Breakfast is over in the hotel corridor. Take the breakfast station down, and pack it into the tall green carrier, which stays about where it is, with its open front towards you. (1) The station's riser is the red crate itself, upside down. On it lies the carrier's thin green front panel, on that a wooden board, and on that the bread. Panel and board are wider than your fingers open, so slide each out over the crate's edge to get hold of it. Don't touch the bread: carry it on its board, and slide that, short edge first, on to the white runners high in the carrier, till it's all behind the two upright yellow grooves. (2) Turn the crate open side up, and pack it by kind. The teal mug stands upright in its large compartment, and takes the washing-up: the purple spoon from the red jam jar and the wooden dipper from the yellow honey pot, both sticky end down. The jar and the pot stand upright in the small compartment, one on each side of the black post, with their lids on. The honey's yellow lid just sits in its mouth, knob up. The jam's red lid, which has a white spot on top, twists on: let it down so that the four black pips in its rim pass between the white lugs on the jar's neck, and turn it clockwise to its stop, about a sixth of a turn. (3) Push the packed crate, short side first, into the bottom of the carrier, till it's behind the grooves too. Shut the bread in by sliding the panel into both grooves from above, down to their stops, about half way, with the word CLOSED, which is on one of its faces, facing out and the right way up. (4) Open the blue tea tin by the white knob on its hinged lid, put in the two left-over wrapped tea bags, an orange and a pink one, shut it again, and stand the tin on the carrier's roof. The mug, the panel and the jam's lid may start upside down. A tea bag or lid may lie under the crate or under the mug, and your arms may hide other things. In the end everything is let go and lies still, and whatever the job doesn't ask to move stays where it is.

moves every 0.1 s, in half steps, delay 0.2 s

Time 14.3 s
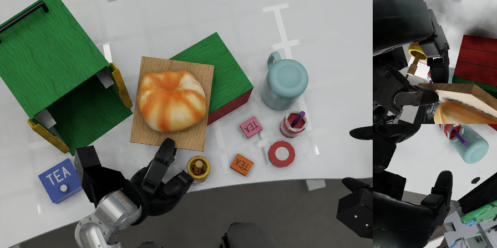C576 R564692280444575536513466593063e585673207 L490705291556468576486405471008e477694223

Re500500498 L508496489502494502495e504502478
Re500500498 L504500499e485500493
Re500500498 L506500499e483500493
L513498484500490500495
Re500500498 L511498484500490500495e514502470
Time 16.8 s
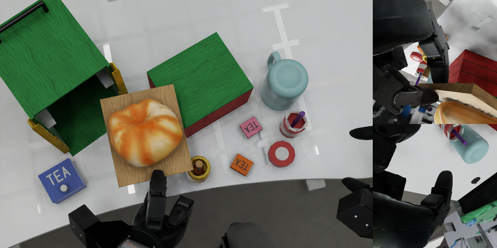C576 R564692280444575536513466593062e585673207 L485703277525471592498404471008e479692199

Re500500498 Le481496492
Re500500498 L503504496e479496494
L485500495500476500495
Re500500498 L487498495500476498495e519496487
Re500500498 L488500498502482502495e506496491
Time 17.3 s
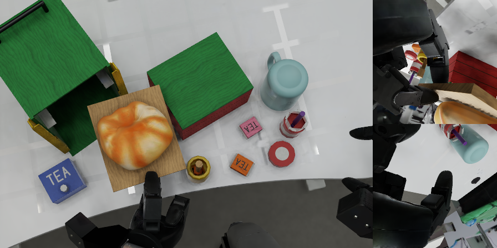C576 R564692280444575536513466593062e585673207 L483703276516471594500404471008e478692198

Re500500498 L498502498501498506495e480498496
Re500500498 L500504498e476498496
L482502497500476502495
Re500500498 L482500497502476500495e516498493
L487500495502482502495
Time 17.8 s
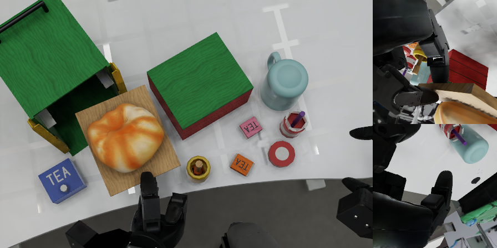C576 R564692280444575536513466593062e585673207 L481703276506470595502405470008e479691196

hold
hold
hold
hold
hold
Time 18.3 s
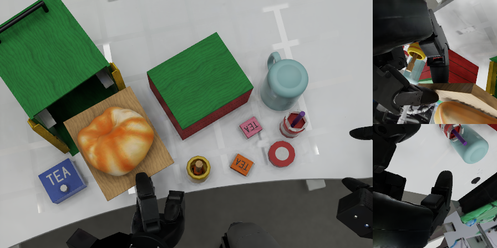C576 R564692280444575536513466593062e585673207 L479702276497469595504405470008e481691196

hold
hold
hold
L500498502e496500501
L497492504500496498495e485502503
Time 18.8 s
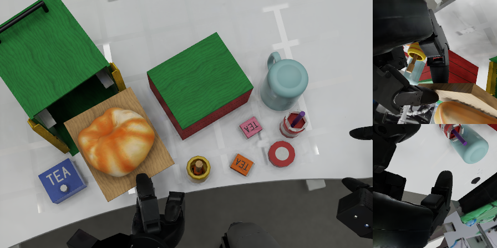C576 R564692280444575536513466593062e585673207 L479703275497469595505405470008e480691195

L497488504499490496495e472502507
L496488501497486493495e464500509
L496492497494484491495e462500509
L495498493492486490495e468498510
L495502493493488493495e477498506
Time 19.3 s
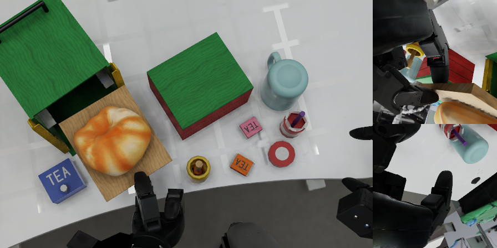C576 R564692280444575536513466593062e585673207 L478700276492470595507405470008e476691196

L497502495495494495495e489500504
hold
hold
hold
hold
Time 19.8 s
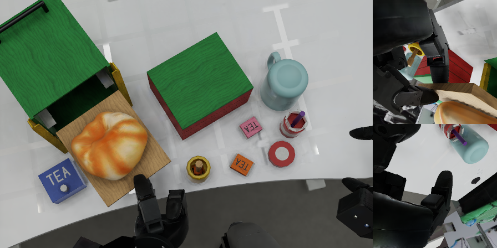C576 R564692280444575536513466593062e585673207 L479700275486473595504404474008e472691197

L493500505
L488498508498498502495
L483498515
L482500519
L479502523
L479504523e507506516
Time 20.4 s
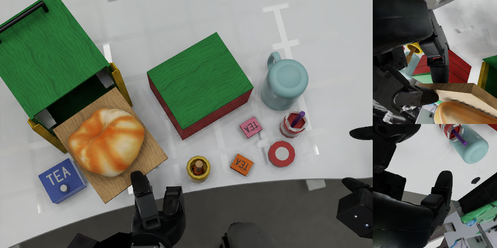C576 R564692280444575536513466593062e585673207 L477700276486474595504403474008e471691199

L474504528e511508518
L472504531
L468502539
L466504540
L463504544e501506539
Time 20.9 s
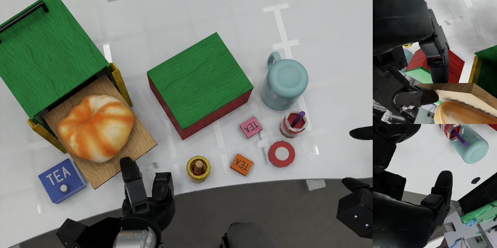C576 R564692280444575536513466593062e585673207 L473699282486474595505403474008e471693204

L459506543e507506540
L459504545
L459504545
L461504543
L462502542e502498545
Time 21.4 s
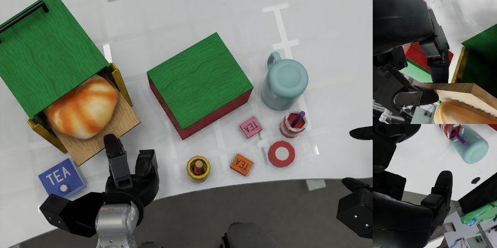C576 R564692280444575536513466593062e585673207 L465699292486474595506404474008e470694213

L464498540499500494495e507498546
L462498540497500493495
L462498538497500495495
L469500535495500493495
L479500525497498493495
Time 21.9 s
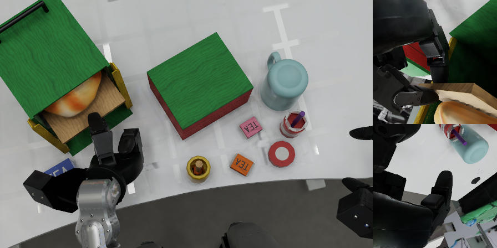C576 R564692280444575536513466593062e585673207 L459699301486475596503403476008e469693223

L482502521
L484500519
L486498520e513494527
L489496516e517496526
L487498516
